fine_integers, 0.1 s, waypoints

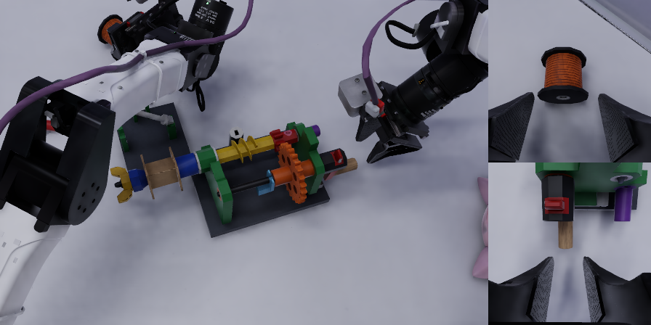R 365 -206 82, -19 61 -77, 94 33 2, 32. L 595 163 41, 64 72 -27, 75 -66 2, 73. Camera 3 12 706, 47 -5 -88, -1 -100 5
36460,-20640,8162,-14632,-20711,-5501,3225,59514,16271,4141,-19830,-9034,-15140,7274

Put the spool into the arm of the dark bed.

36420,-20696,8241,-14743,-20648,-5622,3232,59922,16714,3327,-19841,-8927,-15060,7224
